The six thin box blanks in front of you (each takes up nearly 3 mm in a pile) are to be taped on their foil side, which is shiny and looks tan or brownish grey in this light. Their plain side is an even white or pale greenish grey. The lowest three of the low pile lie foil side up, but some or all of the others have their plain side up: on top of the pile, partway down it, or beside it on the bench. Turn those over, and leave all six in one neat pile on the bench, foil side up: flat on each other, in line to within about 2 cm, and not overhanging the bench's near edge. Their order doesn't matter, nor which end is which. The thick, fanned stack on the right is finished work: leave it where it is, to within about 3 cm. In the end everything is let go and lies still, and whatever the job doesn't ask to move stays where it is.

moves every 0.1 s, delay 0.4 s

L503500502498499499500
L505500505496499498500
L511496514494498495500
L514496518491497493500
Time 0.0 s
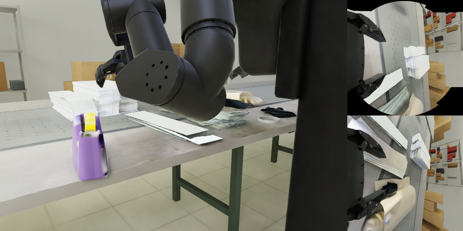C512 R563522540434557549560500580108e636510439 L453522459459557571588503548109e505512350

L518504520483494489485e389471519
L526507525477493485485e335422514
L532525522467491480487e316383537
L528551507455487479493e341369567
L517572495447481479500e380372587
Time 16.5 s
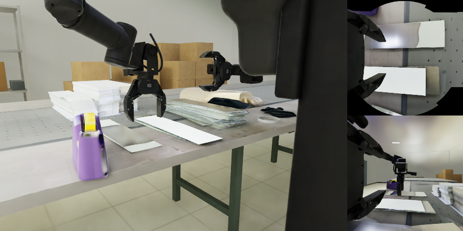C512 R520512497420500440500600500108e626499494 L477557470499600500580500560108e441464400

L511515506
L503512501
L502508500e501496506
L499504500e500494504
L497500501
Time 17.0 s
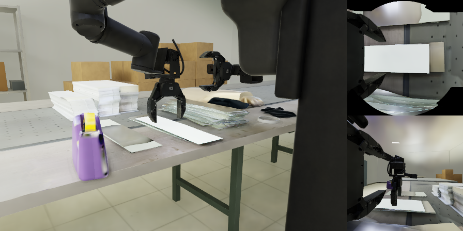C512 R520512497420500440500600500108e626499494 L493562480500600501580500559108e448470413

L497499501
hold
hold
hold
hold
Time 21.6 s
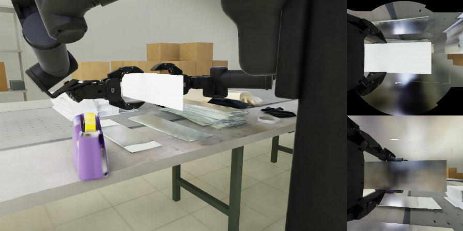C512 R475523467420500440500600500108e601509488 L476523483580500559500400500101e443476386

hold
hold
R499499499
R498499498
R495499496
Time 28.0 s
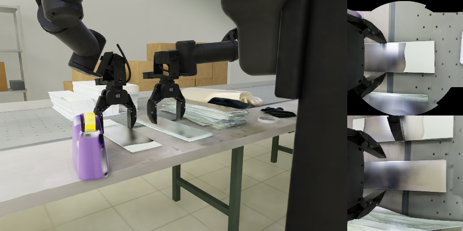C512 R494562481500600500579500562107e572485506 L449565466500600500580500560101e440467394

L500502499
R500496500 L501502499
R500491500 L501502499
R499479500 L500502499
R499470500e497476514 L500502499
R499460502498500504500e505470520 L501502499
R501454508498499506500 L501502499
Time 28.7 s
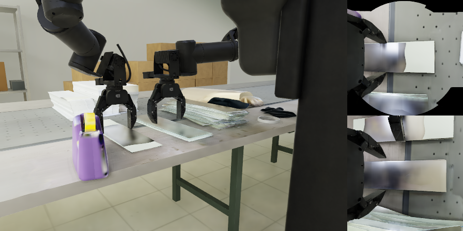C512 R494561481500600500579500562107e573484506 L449565466500600500580500560101e440467394

R506451510492500512500 L501499499
R509448510488501518500 L502495500
R515449515484502523500e574480523 L510487505
R518451514480501527500e584482514 L514480510
R523458522479502529500 L525478519
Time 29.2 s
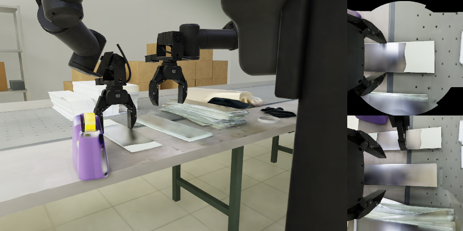C512 R495544481494600495578508562107e578475513 L449565466500600500580500560101e440467394

R525465522477502531500 L534480525
R529478522476502531500 L544486528501500500490
R527489523476502529500 L546491530
R520500516485502516500 L530496518501500500494
R519504515485502516500 L528501516
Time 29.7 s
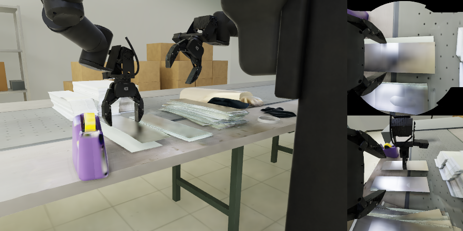C512 R502519486450578463561562549107e613468520 L458559470500600499580501560101e441467397

R500500500500500500500 L500500500500500500500
R500500500500500500500 L500500500500500500500
R495482492497497508500 L491500499500497502500
R502501502 L501499503
hold
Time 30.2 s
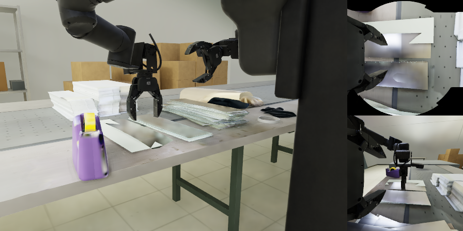C512 R511514493427542446533591525107e633467514 L475556480500600500580500560090e444469406

hold
hold
R502501502499500502500 L496500496500500500518
R503501503497500504500 L493500492499501500518
R507503506494501506500 L486503484499501501515
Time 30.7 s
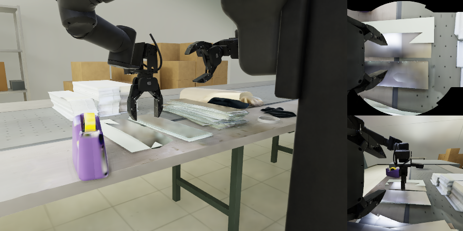C512 R510511492426538445529592525107e633467514 L474556480499600500579501561090e444469405

R510503508492501509500 L482505480499501502507
R512506510491501510500 L481511478e493492485
R513506511490501511500 L485516480499501501500e495495488
R512505510490501511500 L488517486
R511505508490501510500 L495517494
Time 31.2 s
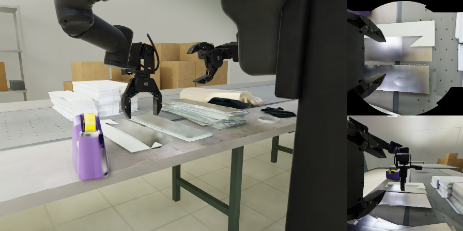C512 R512511493423529443521596519107e634469513 L470557476498600499580502561108e443469403

R507504506493500507500 L499514496
R504504504496500504500 L501510498
R501501502 L501505500
L501502500
hold
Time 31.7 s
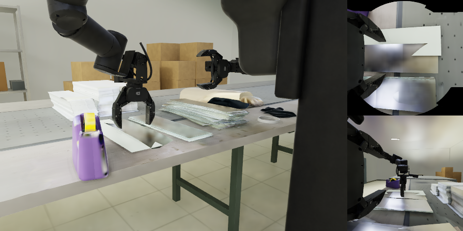C512 R518512498420503441502600503107e634473511 L464564469496600499580504560108e442468398

hold
hold
hold
L502501501
L502501501
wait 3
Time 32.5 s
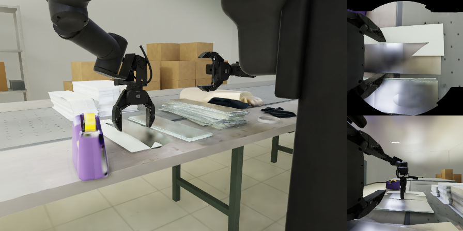C512 R519513498420500441500600500107e634474510 L464566469496600498580504560108e442469399

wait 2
L500500501500500500482
L500500501500500500482
L500500500500500500484
L500500499500500500490
L500500499500500500490
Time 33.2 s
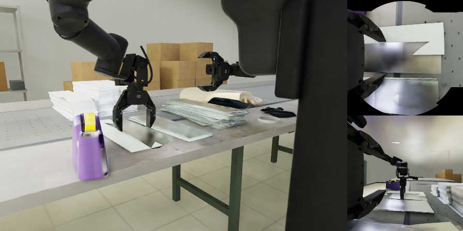C512 R519513498420500441500600500107e634474510 L465566469496600498580504560108e442469399

L500500500500500500490
L501495500
L502491501
L508482506
L513474512
L524475519502500499490
L532480523
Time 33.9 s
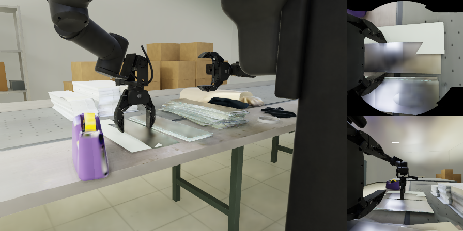C512 R519513498420500441500600500107e634474510 L466566469497600498580504560101e442469399

L536489524501500499490
L537495524501499498490
L534503521e510501526
L530509518501500499490e511501525
L519512513
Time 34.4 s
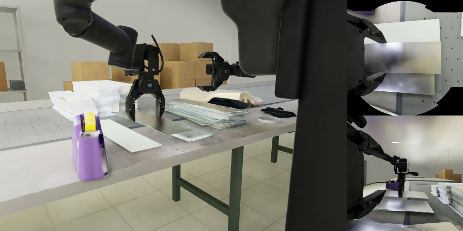C512 R519513498420500441500600500107e634474510 L476557475498600498580503561101e443468404

L512514509
L505512503
L503509501
L500504501e500495503
Le499494503
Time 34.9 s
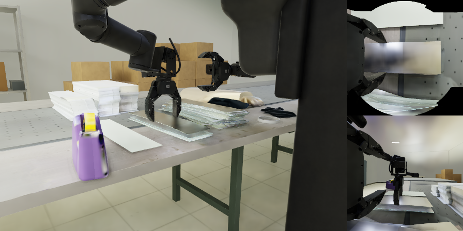C512 R519513498420500441500600500107e634474510 L490560484499600500579500561101e448470415

hold
hold
hold
L500499500500499500514
L500499500500499500508
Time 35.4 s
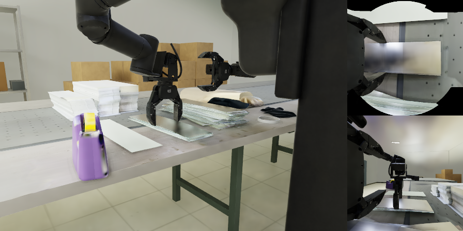C512 R519513498420500441500600500107e634474510 L491564485500600500579500561101e450471417

L499497500500500500507
L498495500
L489489496
L480485492e487482488
L466484487e483479480
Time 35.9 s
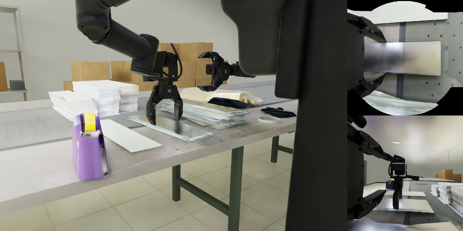C512 R519513498420500441500600500107e634474510 L491564484500600500579500562105e449470417

L459485484
L451491479500500500500
L448494478
L445500478
L447504479501500501500
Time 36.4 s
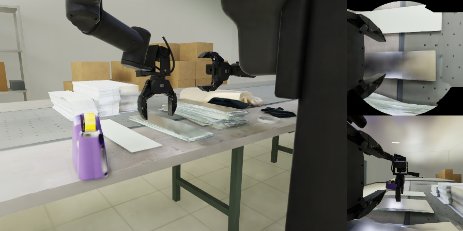C512 R519513498420500441500600500107e634474510 L482558480500600500579501561108e445465411

L456511481
L462516483e499507486
L476519489e501511493
L487521492
L497516496
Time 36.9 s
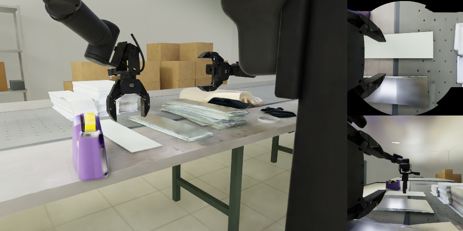C512 R519513498420500441500600500107e634474510 L458558470500600500580500560108e439460399

L500512498
L501507500
L501503500
hold
hold
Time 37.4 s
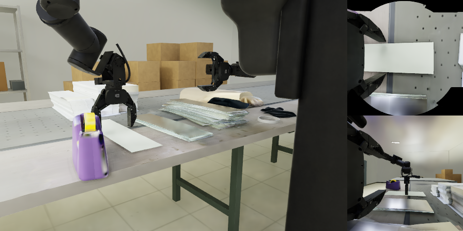C512 R519513498420500441500600500107e634474510 L449566466499600501580500560108e439463396

hold
L501501500500500499482
L500501500500500499482
L500500499500500500484
L500500499500500500490
L500501499500500500490
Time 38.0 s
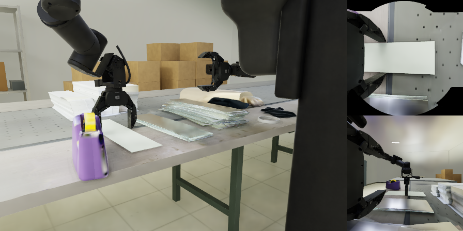C512 R519513498420500441500600500107e634474510 L449567466499600500580500560107e440463396

L499501499499500500490
hold
L499496499
L499491499
L501479501502500498490
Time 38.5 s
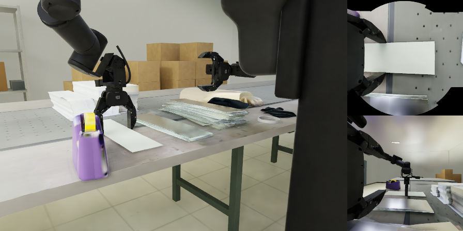C512 R519513498420500441500600500107e634474510 L449567466500600500580500560101e440463396

L503469504505500495490
R499500499 L507459508510500489490
R498500499 L512453511514500483490
R489500492 L514449512518500478490
R480500485 L517448514520500475490
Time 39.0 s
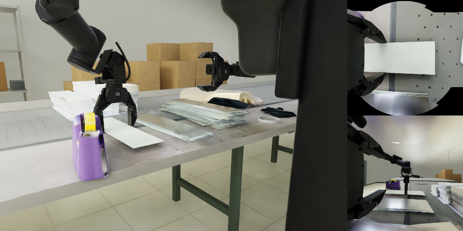C512 R519513498420500441500600500107e634475510 L450562465503600501580497560101e439461394

R470501474 L519452514522499472490e501505475
R463503469 L521456514524499469490e503513480
R456506463 L523468511524499467490
R453509460 L523475511523499468490
R452512459e466534487 L523486510522500469490
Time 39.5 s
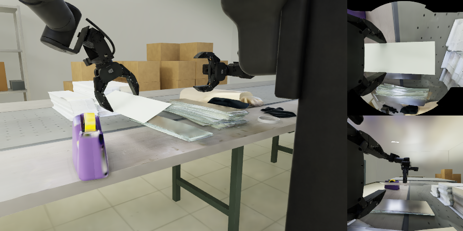C512 R513513495419501441500600501107e631477510 L460539471540587529570451551101e437457382

R453514460e464534484 L523494510521500471490
R459513468 L520499509517500475490
R465512473 L517501507514500480490
R476510481 L511501507510500487490
R484507486 L508501504506500491490e508517507
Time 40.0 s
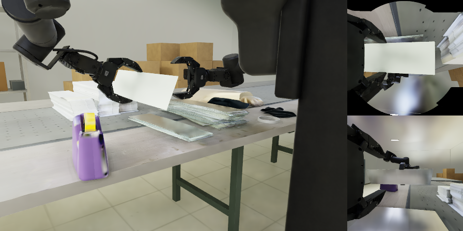C512 R490518478420501441500600501107e618489507 L472524478576533556527406519101e439466378

R492504495 L503500503503499496490
R497501498
L499498501
L499498501
L499498501
